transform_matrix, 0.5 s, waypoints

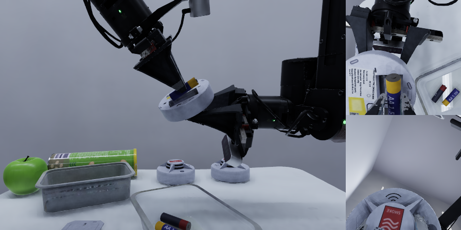R 345 -58 175, 9 100 3, -89 10 -44, 42. L 300 -29 220, 33 -58 -75, -93 -4 -38, 13. Camera -46 -30 183, 100 3 -4, 3 -100 -2
right matrix: 0.445 -0.890 0.094 0.345 -0.014 0.098 0.995 -0.058 -0.895 -0.445 0.031 0.175; gripper: 0.042
left matrix: -0.191 -0.926 0.326 0.300 -0.813 -0.036 -0.581 -0.029 0.550 -0.376 -0.746 0.220; gripper: 0.013

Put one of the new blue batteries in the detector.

right matrix: 0.445 -0.890 0.094 0.345 -0.015 0.098 0.995 -0.058 -0.895 -0.445 0.031 0.175; gripper: 0.000
left matrix: -0.171 -0.928 0.332 0.304 -0.836 -0.042 -0.547 -0.025 0.522 -0.371 -0.768 0.208; gripper: 0.000
